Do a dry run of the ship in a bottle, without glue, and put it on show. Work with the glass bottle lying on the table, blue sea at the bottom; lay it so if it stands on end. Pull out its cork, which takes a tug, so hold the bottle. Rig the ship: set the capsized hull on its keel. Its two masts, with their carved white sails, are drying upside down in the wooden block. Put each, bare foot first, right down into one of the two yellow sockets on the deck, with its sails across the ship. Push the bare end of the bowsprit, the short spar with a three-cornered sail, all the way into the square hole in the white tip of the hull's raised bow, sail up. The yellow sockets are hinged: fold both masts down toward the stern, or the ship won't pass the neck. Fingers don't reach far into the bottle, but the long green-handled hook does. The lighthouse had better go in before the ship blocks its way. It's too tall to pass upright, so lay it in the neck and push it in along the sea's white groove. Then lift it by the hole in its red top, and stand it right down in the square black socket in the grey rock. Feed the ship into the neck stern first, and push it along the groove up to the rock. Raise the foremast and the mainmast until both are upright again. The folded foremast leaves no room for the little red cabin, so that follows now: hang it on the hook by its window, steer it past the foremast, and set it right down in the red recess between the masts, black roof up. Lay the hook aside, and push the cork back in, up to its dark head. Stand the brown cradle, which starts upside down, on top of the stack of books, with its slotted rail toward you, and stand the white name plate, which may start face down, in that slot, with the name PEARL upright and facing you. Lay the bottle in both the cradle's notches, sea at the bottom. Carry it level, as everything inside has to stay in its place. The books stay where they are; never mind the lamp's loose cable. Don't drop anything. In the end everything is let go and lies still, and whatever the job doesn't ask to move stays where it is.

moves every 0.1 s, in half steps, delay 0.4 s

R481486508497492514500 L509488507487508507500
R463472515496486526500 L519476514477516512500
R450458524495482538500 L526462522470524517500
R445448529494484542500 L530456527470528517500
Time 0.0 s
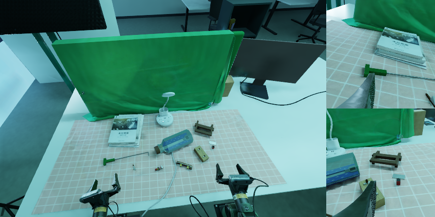C549 R578689311500518598600506499100 L424693299480523595594477525100

R445448533492486545500 L531462533468528517495
R444450537492488545500 L533466537468528519495
R450454544490492545500 L532472543470530521495
R453456548490496545500 L534474547472532522500
R455460554488498545500 L537478552472534520500
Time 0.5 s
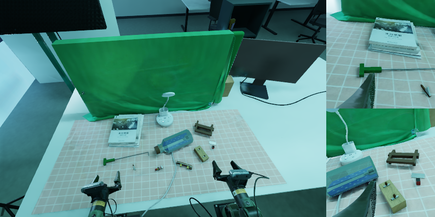C549 R571684314487522597596526507100 L428688302490537592598489516099

R451464556486500545500 L543482552472536518500
R450472560484502543500 L547488555475536514500
R452478564482504543500 L549492557475536514500
R452490568480510540500 L553498559475536514494
R451498570478512540500 L559502560477538514494
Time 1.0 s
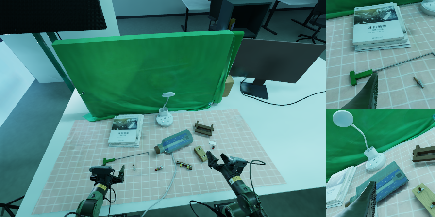C549 R561675322474526593583555508100 L435683311502556583600505494093

R451512572477516536500 L561508558477538512495
R451520572475518532500 L563514558479540512500
R469516549484514519500 L545508538485528507500
R470524545483516514500 L547512536486528505500
R466536547481516514500 L553516539486530505500
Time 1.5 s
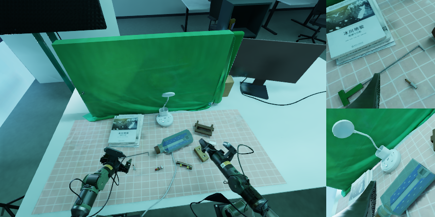C549 R552673335469532590563577494100 L445683323514571569594512468087

R470530541485514511500 L547514534488526505500
R470542537483516510500 L551518533488526505500
R466552537479518512500 L555524533486528505500
R469548533481516510500 L551522531488526503500
R469556529479518508500 L554526529488528503494
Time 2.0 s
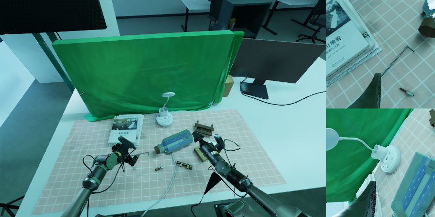C549 R544679347474542587548584474100 L454688332523580555584512447086

R467564527479520508500 L558530529488530503494
R470562523479518506500 L556530527488528503500
R472568516480518504500 L558534523488530503500
R473568512480518502500 L558534521488528501500
R473568508480518500500 L556532519488528501500
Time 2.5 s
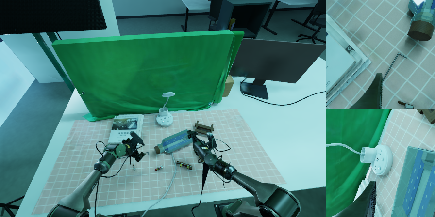C549 R538689354481553583538582457100 L463693338529585543573510432082

R481550506486514499500 L541522514492520499500
R490528503494506497500 L537520509492518499500
R494510503 L533518507494516499500
R496502504 L534518505494514499500
R496500504 L530516505494512497500
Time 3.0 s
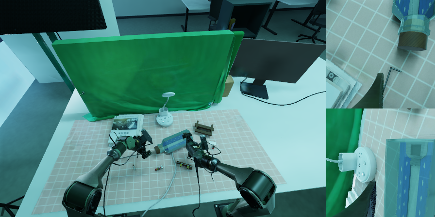C549 R533703357490564576528575440100 L473701343533589530559506419080

R496500502 L526512504494512497500
R494500503 L524508504496510498500
R496500502 L524508502496510498500
L524508502496508498500
L522508502496508498500
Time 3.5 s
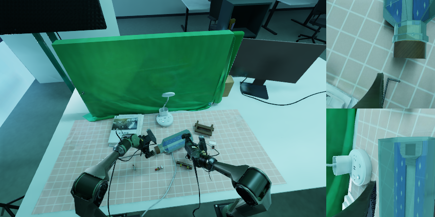C549 R533705357492566575527574438100 L478706345535591524551503414080

L518504502496506498500
L514500501496506498500
L512496499
L510496499
L508496499
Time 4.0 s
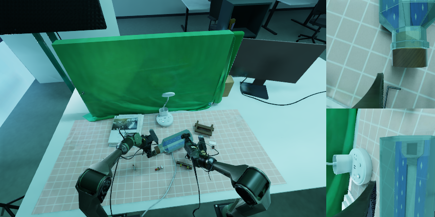C549 R532705357492565575528574439100 L481708346536591521547502412080

L508496499
L508498499
L504498498
hold
hold
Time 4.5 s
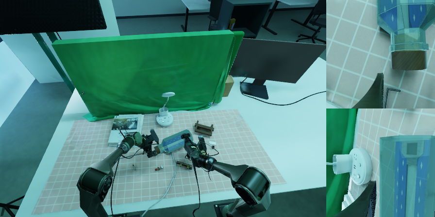C549 R532705357492565575528574439100 L481708346537591519545501411080

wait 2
R500514518496502498500 L506512505
R499526536492502495500 L509524507
R498532544492502497500 L513532509
R500532542494504499500 L513532511504498500500
R497524528 L509524511
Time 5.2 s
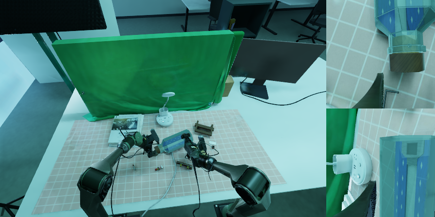C549 R532705357492566575528574439100 L482708345538591518544500410080

R496520524 L509522511
R496516522 L507526507
R498516524 L506526505
R498512518 L504520504
R499510516 L504520502
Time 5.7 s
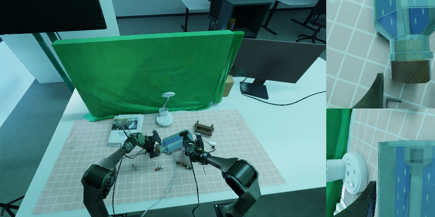C549 R531712364495568573530571436100 L485713347538591518544500410080

R499508514 L504522502
R499510516 L504522502
R499512516 L504524502
R499508514 L502520502
R499504508 L500516500500498500481
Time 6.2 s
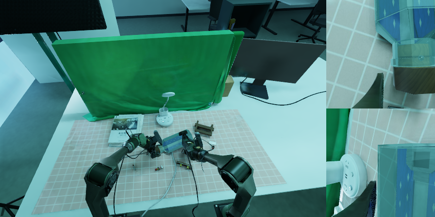C549 R531715368495568573530571436100 L486716348538591518544500410080

R499502506 L498510500500498500481
R500500504 L498508500502498500490
L498508500
L496508500
L498504498
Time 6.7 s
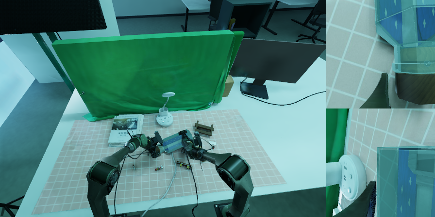C549 R531716370495568573530571436100 L487719348538591518544500410067

hold
hold
hold
hold
hold
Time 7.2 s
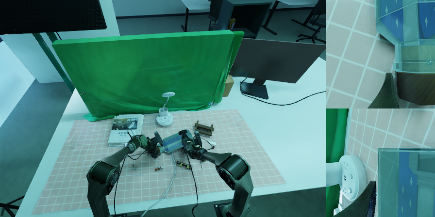C549 R531716370494568573529571436100 L487720348537591519545500411062

R500500500500500502479 L500498500500500500476
R500500500500500502479 L500498502500500500476
R500502498500500500488 L500498500500500500488
R502502498500500500488 L500498502500500500489
R502502498500500500488 L500498502500500500489
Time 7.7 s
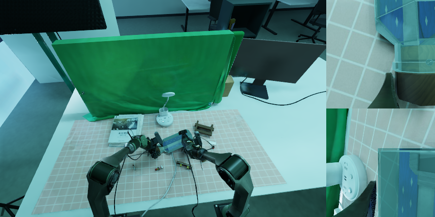C549 R530716370494568573529571436096 L487720348537591519545500411056

L500498500500500500489
hold
hold
hold
hold
